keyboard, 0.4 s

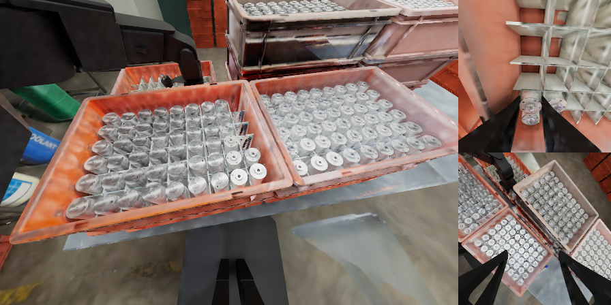R 277 -83 314, -33 83 45, 55 -22 81, 84. L -125 351 449, 0 100 0, -19 0 98, 34. Base. Camera 444, 0 87 50, 100 0 0

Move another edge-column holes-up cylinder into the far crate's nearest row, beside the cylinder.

L> d1 z13
